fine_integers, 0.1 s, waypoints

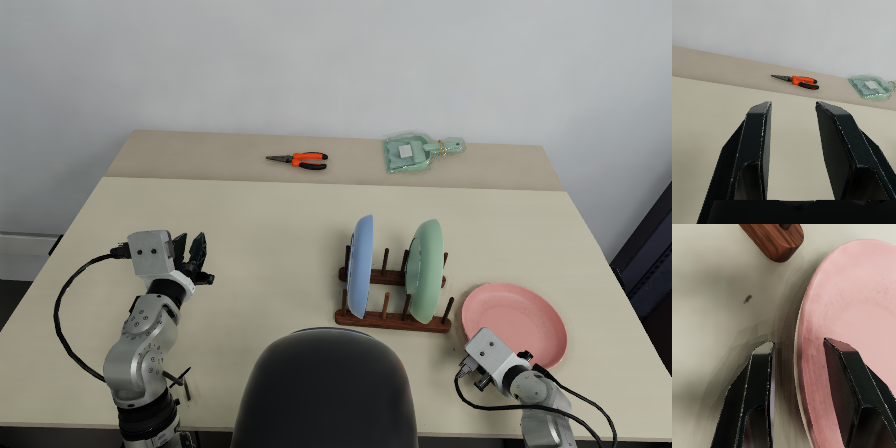R 337 -250 18, 76 26 -59, 59 -65 47, 26. L 381 235 218, 100 -3 -5, -1 -97 22, 25. Camera -66 2 731, 70 2 -72, 6 -100 3
33672,-25032,1783,23877,12421,13454,2618,38114,23546,21822,21512,2149,20322,2486

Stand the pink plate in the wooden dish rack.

33570,-24714,1575,23961,12437,13492,2634,38097,23599,21806,21517,2108,20333,2548
